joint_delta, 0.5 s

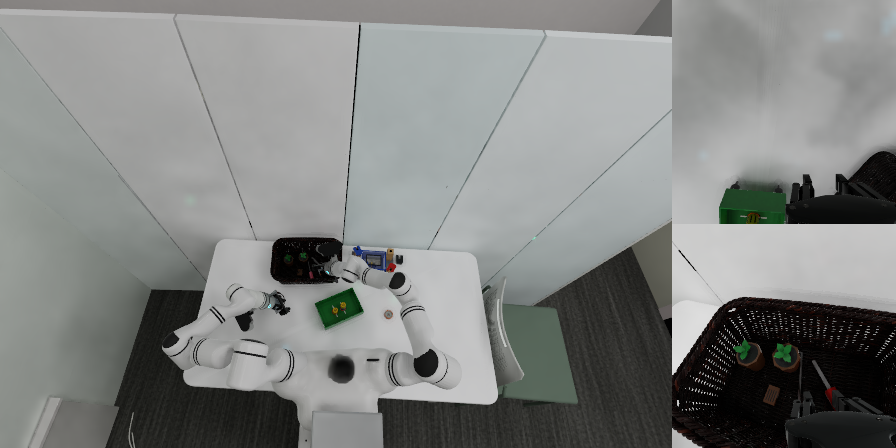R joints 85 113 11 42 -100 23 53, 461 98 73, 41 40 -82, 39 -89 -24, 23. L joints -11 -72 -63 -113 -64 63 17, 272 217 112, 21 -31 -93, 83 56 1, 27. Camera -141 22 1462, 50 1 -86, 3 -100 1

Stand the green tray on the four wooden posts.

R533435494598466522584501 L500500500500500500500499
